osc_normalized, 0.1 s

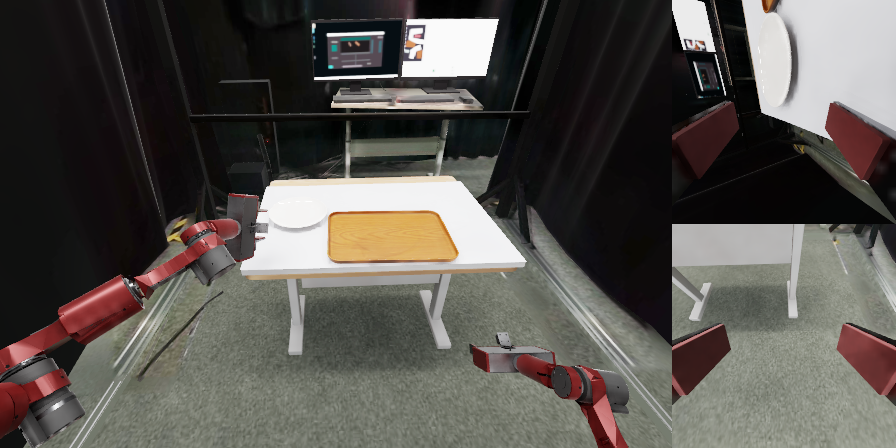R 621 -422 -191, 72 1 -69, 0 -100 -1, 92. L 841 206 90, 84 -21 -49, -48 12 -87, 72. Base. Camera 89 0 588, 83 -1 -56, -2 -100 -1

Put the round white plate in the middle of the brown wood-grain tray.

[0.000, 0.000, 0.000, 0.000, 0.000, 0.000, -1.00, 0.000, 0.000, 0.000, 0.000, 0.000, 0.000, -0.54, 0.014, -0.015, 0.000]
